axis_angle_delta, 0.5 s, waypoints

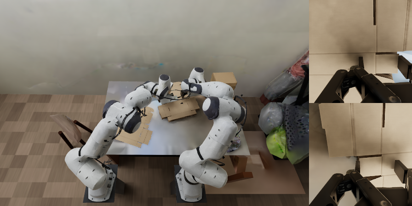R 655 -341 46, -4 10 -99, -26 96 10, 61. L 598 -156 42, 2 -10 -99, -26 96 -10, 60. Camera -142 -31 1247, 52 -2 -86, 0 -100 2

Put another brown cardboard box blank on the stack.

right position: -0.2 0.2 -0.8; rotation: 0.72 0.66 0.20 0.6; gripper: 6.0
left position: 0.3 -0.4 -0.5; rotation: -0.60 -0.78 0.18 0.5; gripper: 6.0
